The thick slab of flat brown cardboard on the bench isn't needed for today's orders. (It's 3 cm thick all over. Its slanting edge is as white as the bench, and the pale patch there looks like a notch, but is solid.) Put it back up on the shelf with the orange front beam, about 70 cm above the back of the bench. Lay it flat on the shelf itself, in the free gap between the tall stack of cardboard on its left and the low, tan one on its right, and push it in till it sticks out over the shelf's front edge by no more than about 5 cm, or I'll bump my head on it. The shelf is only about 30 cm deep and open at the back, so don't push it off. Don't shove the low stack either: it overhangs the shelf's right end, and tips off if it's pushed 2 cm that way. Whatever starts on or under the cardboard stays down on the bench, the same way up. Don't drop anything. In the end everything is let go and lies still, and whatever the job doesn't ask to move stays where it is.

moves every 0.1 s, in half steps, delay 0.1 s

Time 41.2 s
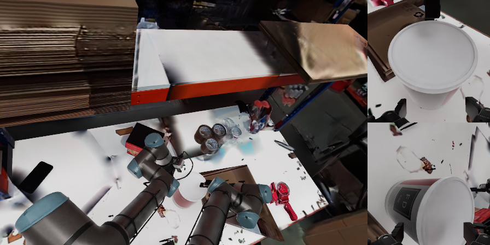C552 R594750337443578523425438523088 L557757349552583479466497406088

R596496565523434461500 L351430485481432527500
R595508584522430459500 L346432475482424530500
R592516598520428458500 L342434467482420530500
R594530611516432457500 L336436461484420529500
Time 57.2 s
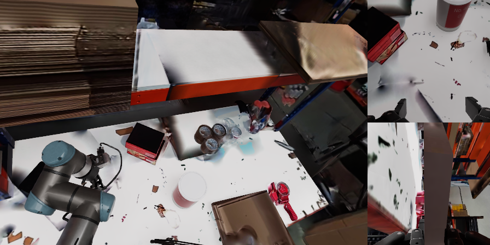C552 R659776270558499581499400500028 L474723330532594513537500407087

R543318535505516497490
R542300539505516497490
R541288541506516496490
R536280543506514496490
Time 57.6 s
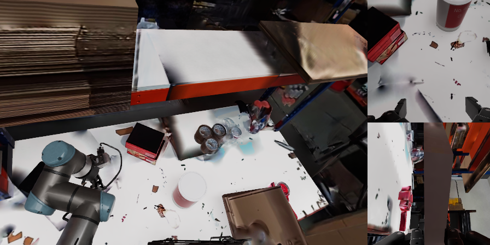C552 R664754274564497577498400498028 L474723330532594513537500407087

R529278545506512496490
R520274547506508496490
R513274551506506496490
R502272551504502495490
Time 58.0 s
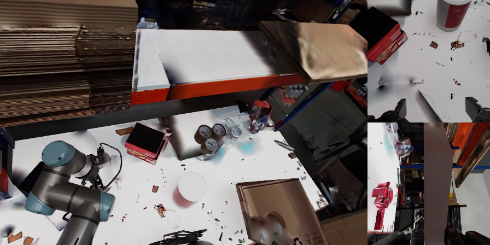C552 R667731279567495574496400496028 L474723330532594513537500407087

R495272553504500495490
R484274554504496495490
R478274556505492497490
R469276557505490497490
